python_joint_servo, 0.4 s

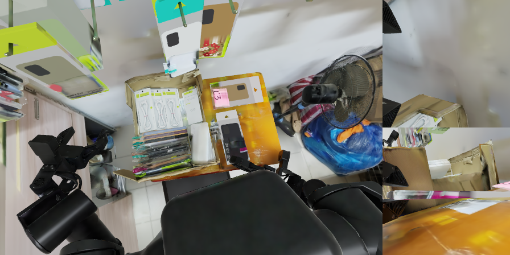R joints 31 -73 51 -113 -119 -7 51, 155 -150 56, 59 80 -11, -20 2 -98, 19. L joints 20 8 29 -153 -16 69 -56, 373 347 179, 79 -18 -59, -25 -97 -3, 103. Camera 164 23 813, 21 -4 -98, -20 -98 0
right.servo_j([0.532, -1.278, 0.885, -1.981, -2.081, -0.124, 0.897])
right.gripper.move(0.019)
left.servo_j([0.353, 0.139, 0.515, -2.673, -0.277, 1.196, -0.972])
left.gripper.move(0.103)

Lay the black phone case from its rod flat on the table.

right.servo_j([0.536, -1.349, 0.881, -2.052, -2.207, -0.063, 0.814])
right.gripper.move(0.032)
